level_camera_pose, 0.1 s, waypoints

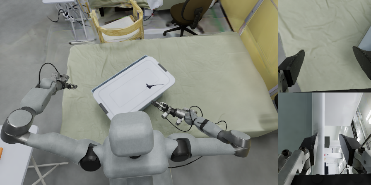R 77 1171 519, -89 0 47, 0 -100 0, 36. L -538 1130 649, 9 87 49, 97 3 -24, 74. Camera 1530, -2 89 46, 100 2 0
R519793380411500547500400500036 L366782412509587549597503476074

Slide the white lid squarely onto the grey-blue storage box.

R517791377411500546500400500036 L365782412
